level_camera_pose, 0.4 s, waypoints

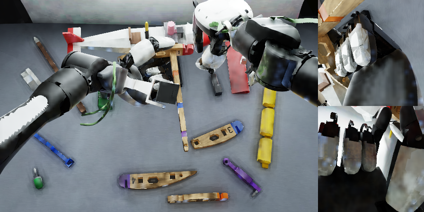R 84 603 409, -64 77 -5, 11 2 -99, 17, tips 39 93 68, 40 52 73, 25 72 4, 40 72 -9, 54 69 -26. L 24 633 441, 40 -4 92, 3 100 3, 37, tips 29 -100 70, 31 -40 71, 17 -69 6, 31 -69 -8, 46 -70 -20. Camera 745, 0 90 44, 100 0 0
R521651352436577495511502401017t500500500i500500500m500500500r500500500l500500500 L506658360540496592503600503037t500500500i500500500m500500500r500500500l500500500

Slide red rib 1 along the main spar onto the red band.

R521651352436577495511502401023i500501500 L505659360541497591502600503044
